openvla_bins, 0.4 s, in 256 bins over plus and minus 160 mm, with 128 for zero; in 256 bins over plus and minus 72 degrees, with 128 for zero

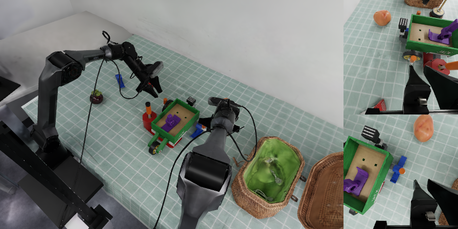R 170 58 870, 5 29 96, 97 21 -11, 28. L -62 -95 988, 56 71 42, -48 69 -54, 29. Camera 826, -1 -62 -79

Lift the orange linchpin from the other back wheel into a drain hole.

128 128 128 128 128 128 73 133 132 131 127 127 128 74
